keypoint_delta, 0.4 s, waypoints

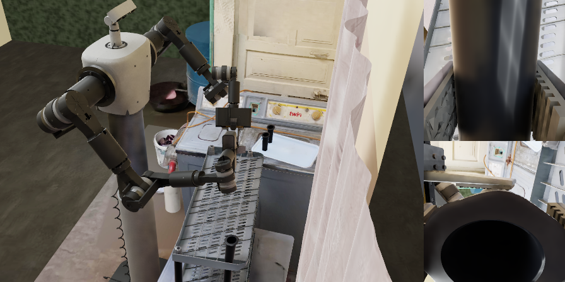R 84 998 1431, 16 34 92, 2 94 -35, 51. L 85 1016 1477, -2 82 -57, -100 0 4, 31. Camera 1715, 0 56 83, 100 0 0

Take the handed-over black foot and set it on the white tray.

R499500500501532489499469512 L500499499529502501467502503
